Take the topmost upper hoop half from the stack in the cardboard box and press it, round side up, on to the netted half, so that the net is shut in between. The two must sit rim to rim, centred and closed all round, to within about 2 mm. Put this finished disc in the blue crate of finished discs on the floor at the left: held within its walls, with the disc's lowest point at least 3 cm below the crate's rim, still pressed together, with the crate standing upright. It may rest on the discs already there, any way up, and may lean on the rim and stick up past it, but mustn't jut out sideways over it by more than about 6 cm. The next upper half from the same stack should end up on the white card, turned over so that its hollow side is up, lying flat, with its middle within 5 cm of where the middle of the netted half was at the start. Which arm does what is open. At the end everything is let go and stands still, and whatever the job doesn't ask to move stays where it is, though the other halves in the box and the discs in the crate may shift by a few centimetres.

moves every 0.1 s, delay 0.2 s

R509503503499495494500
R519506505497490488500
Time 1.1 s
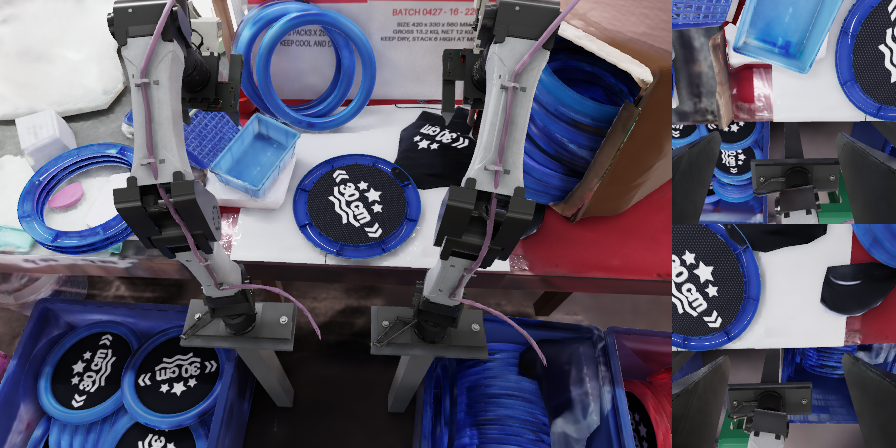C557 R555636393503587549600500494087 L439637395505588547600498492087

R526508508496486482500
R532509510496484479500
R535508509495483477500
R536507507495483477500
R536507507495482476500
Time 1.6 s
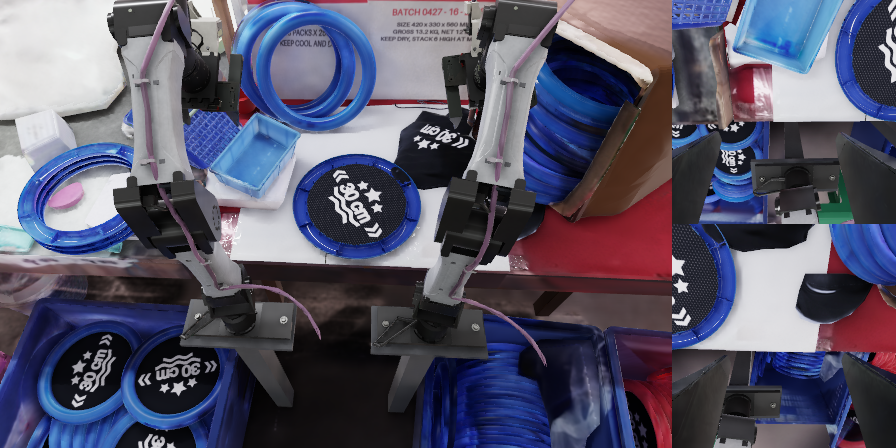C557 R562639397510587548598484509087 L439637395505588547600498492087

R536508507494482476500
R536507506494482476500
R536505505494483476500
R536504504494483476500
R535502504494483476500
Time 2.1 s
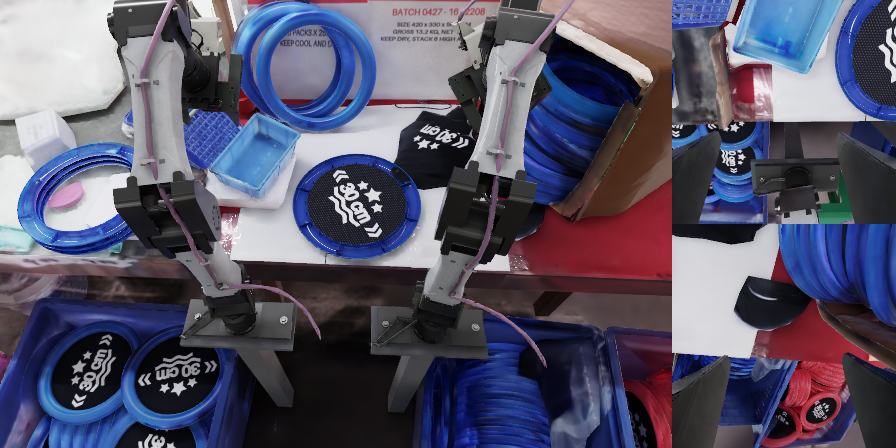C557 R573644401523585547587460530087 L439637395505588547600498492087

R535498506495485480500
R533494508497488484500
R528493508498491488500
R522497510497494492500
R519498511498496495500
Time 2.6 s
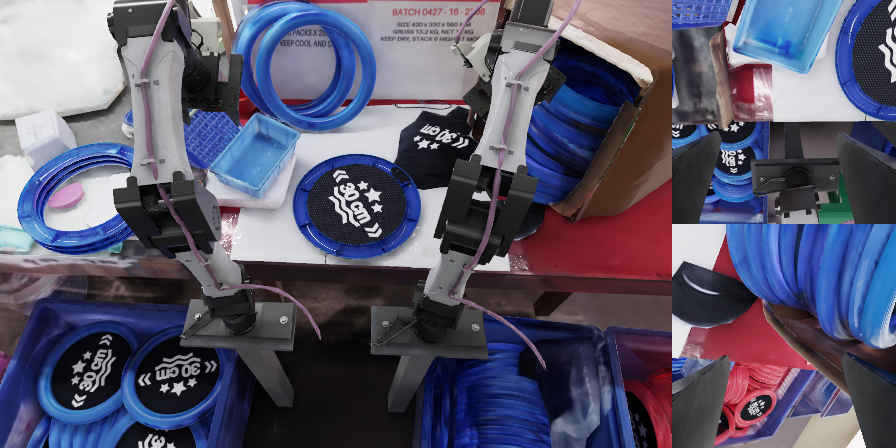C557 R585646405532581549571445545087 L439637395505588547600498492087

R518494512500498496500
R517488512503499496500
R514485512504499496500
R513486511504499497500
R512487510503499497500
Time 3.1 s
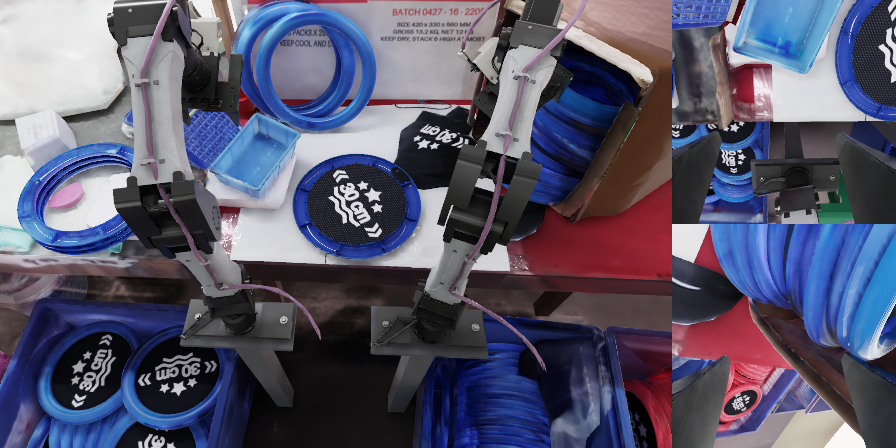C557 R590648408533583546568446549087 L439637395505588547600498492087

R512488510503499497500
R511488509503499497500
R509489507503499497500
R507488506503499498500
R506488505503499498500
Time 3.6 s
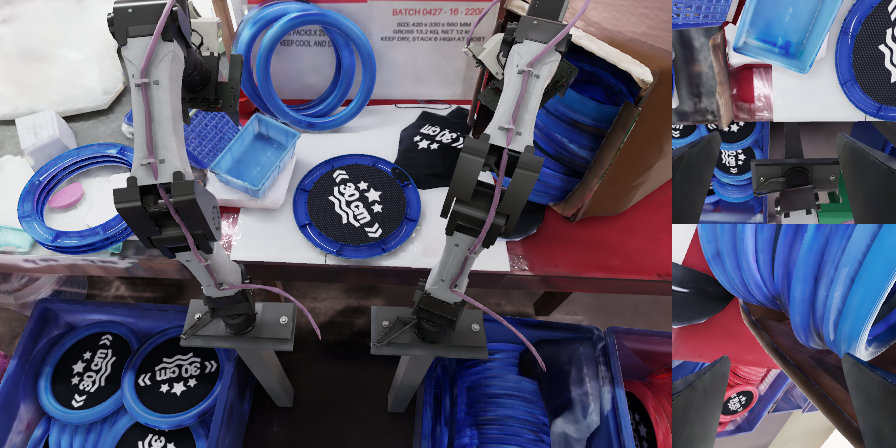C557 R592648410534582545568445549087 L439637395505588547600498492087

R506489505503499498500
R505490504503499498500
R505490504503499498500
R504492503503499498500
R502494503
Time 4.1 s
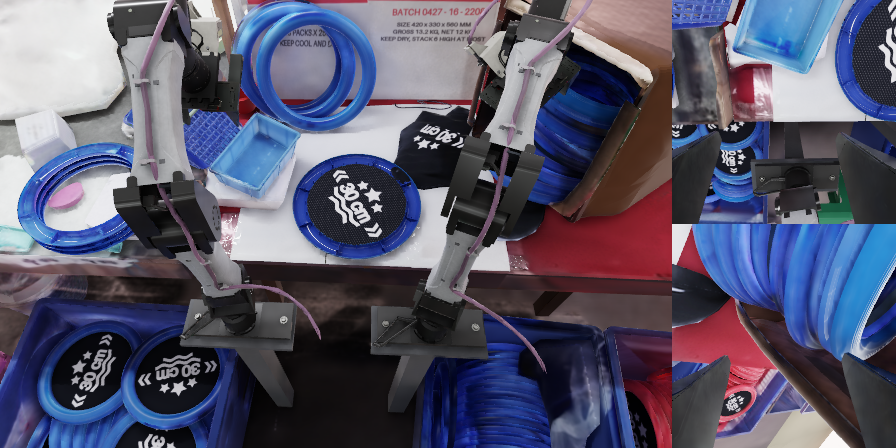C557 R593647411535582546567444549087 L439637395505588547600498492087

R500497502
R500497501
R500498501
hold
hold
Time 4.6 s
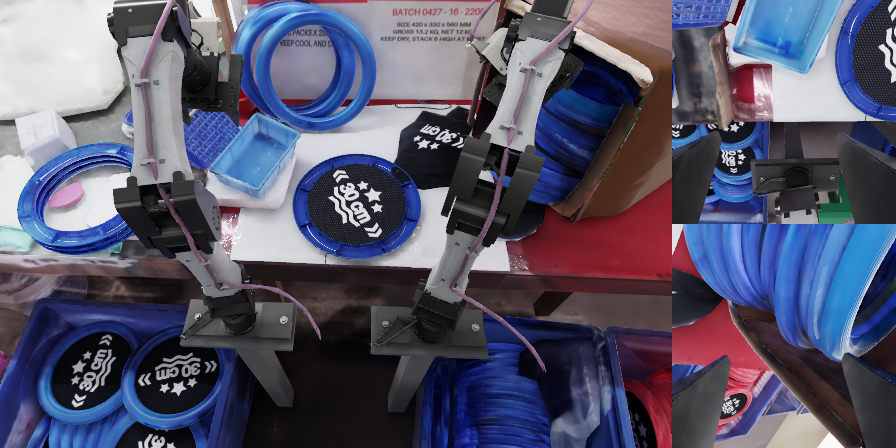C557 R594645412535580548566442548087 L439637395505588547600498492087

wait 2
R502500501499501501500
R504501503
R505502503
R505507503497501502500
R505507503496501502500
R504507503497501502500
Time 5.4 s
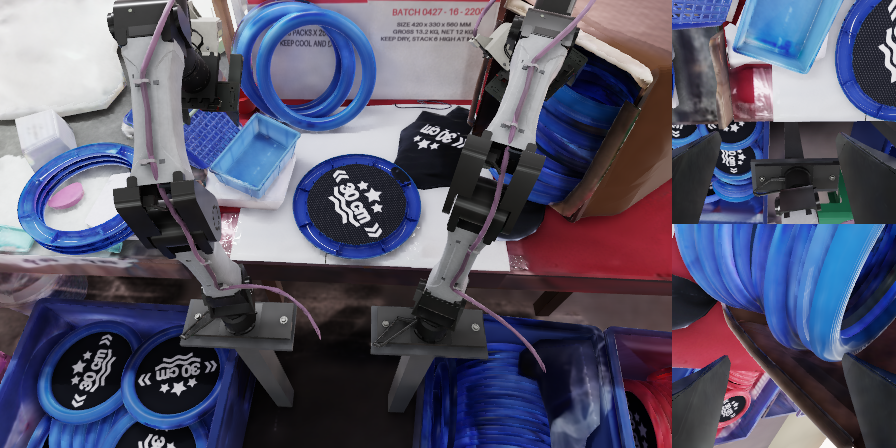C557 R596644413536580549566442547087 L439637395505588547600498492087

R505507503497501502500
R505506503497501501500
R505506503497501501500
R505507502496501502500
R506506502496501502500
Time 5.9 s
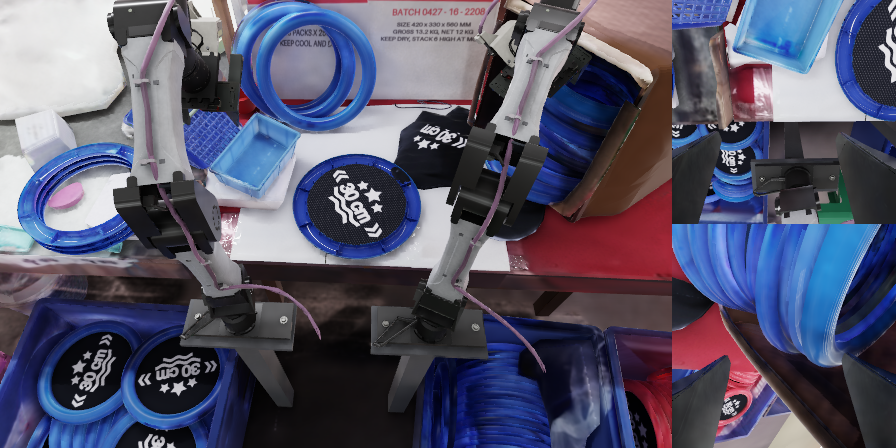C557 R598645416535581547567443547087 L439637395505588547600498492087

R505506503497501501500
R504507503497501501500
R504508503497501501500
R503508502497501501500
R502510499497501501500
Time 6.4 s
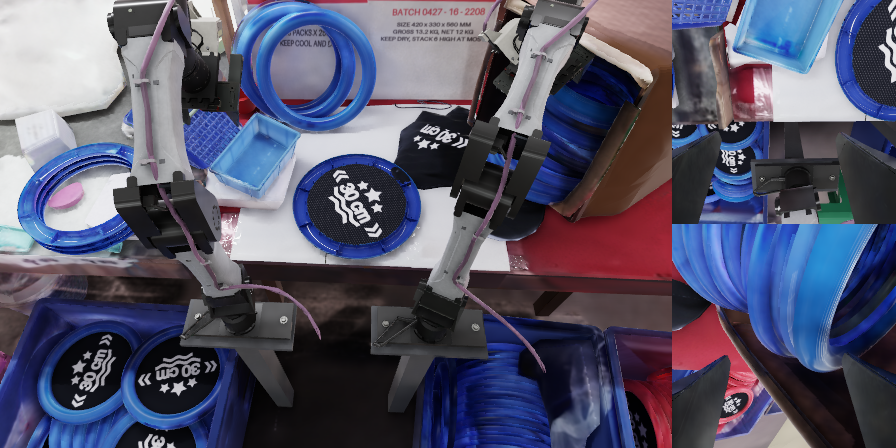C557 R600645417535581546568444547087 L439637395505588547600498492087

R500510498497501501500
R500511498497501501500
R500512498497501501500
R499514498497501501500
R498516497496501502500
R498517496496501502500
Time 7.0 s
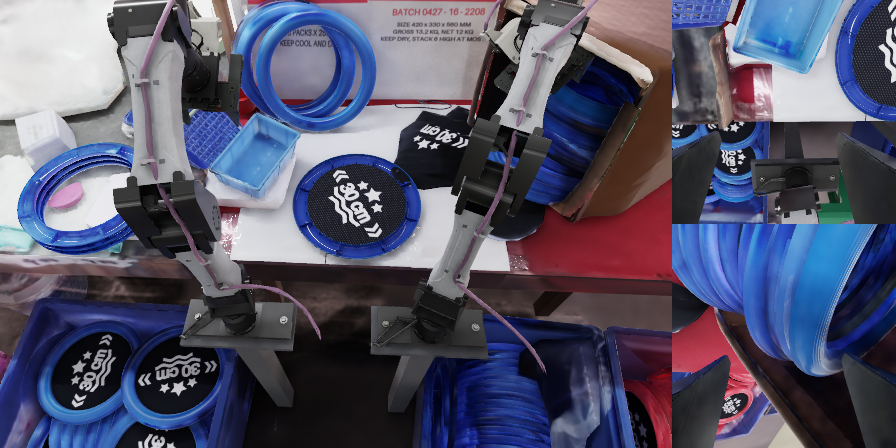C557 R601646418536581546568444547087 L439637395505588547600498492087

R497517496497501501500
R497517496497501502500
R496515494497501502500
R496511495
R496511495
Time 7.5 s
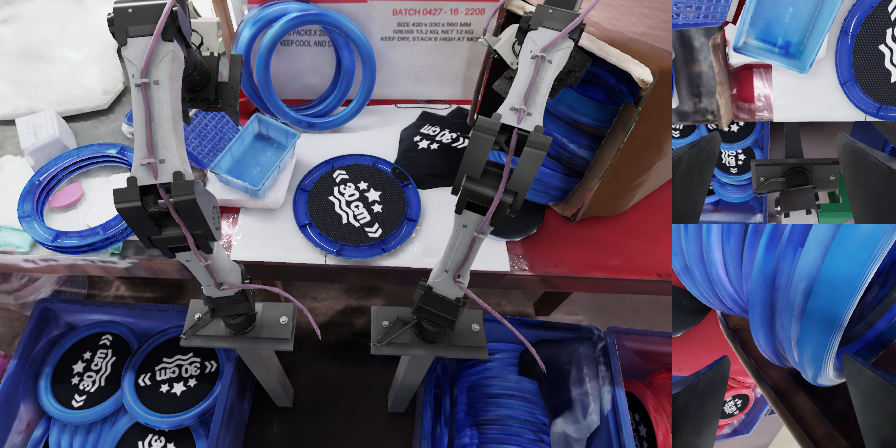C557 R601650419535582545569445547087 L439637395505588547600498492087

R495510495
R495509495
R494509494
R494510493
R493512493
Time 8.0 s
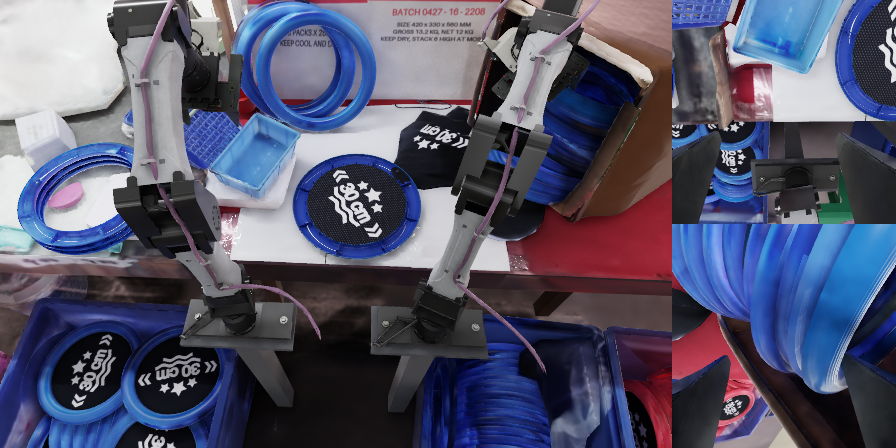C557 R601652419535582545568445547087 L439637395505588547600498492087

R493511493497500501500
R493511493496500501500
R493511493496500502500
R494511493496501502500
R494511493496501502500
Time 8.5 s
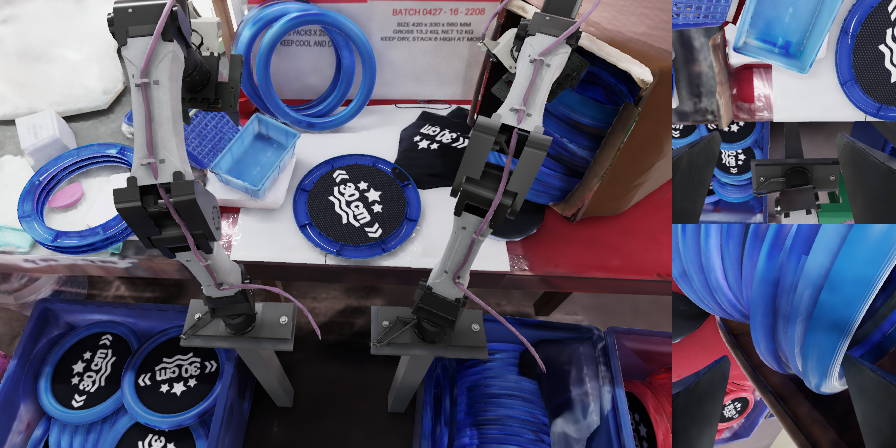C557 R601652419536581546568444547087 L439637395505588547600498492087

R493511493496501502500
R500500500500500500500
R500500500
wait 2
R502497502498500501500
R505494503497500502500
R510495510
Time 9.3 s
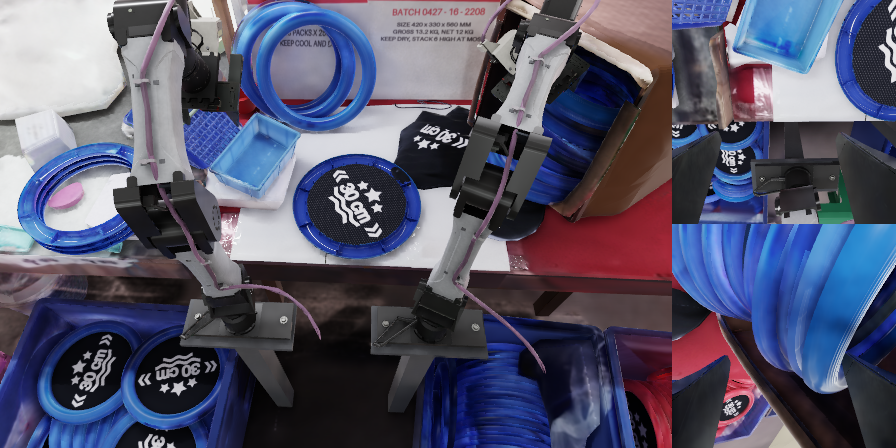C557 R601652418536582545568444547087 L439637395505588547600498492087

R516499517
R514504515500499501500
R511507511
R503502504500499501500
R497497499500499502500
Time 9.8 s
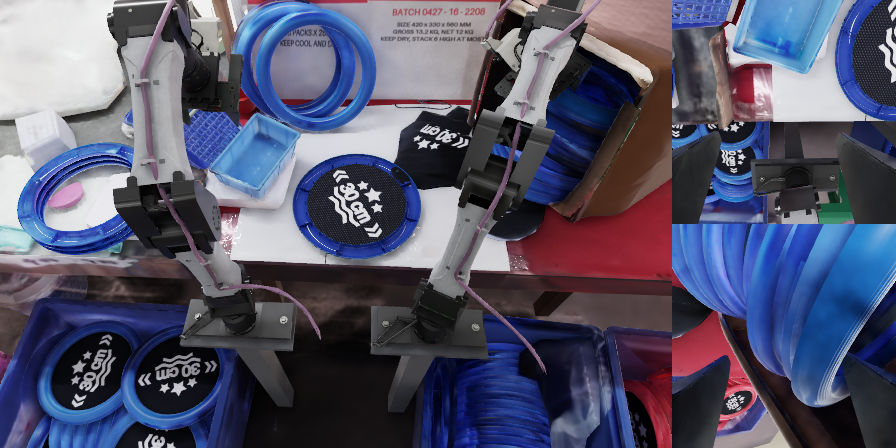C557 R603654420533585541570449549087 L439637395505588547600498492087

R493495495499498503500
R489493493499498504500
R488490492499498504500
R487489493499498504500
R496489503501498504494
